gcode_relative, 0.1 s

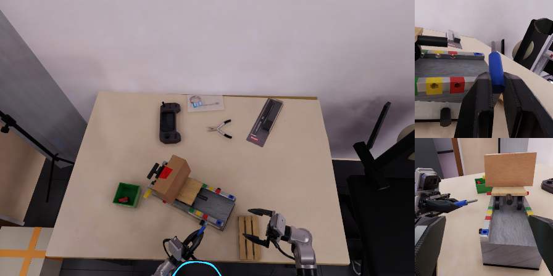R 249 -146 201, 23 97 -7, 97 -24 -9, 78. L 219 15 127, 77 -63 11, -63 -71 31, 12. Camera 67 -24 1099, 48 3 -88, 5 -100 -1

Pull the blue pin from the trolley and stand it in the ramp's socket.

T1 G91 G1 X0.0 Y0.0 Z0.0 A0.0 B0.0 C0.0 S77.4
T2 G91 G1 X0.7 Y-1.1 Z5.7 A2.1 B-3.0 C-1.4 S0.0
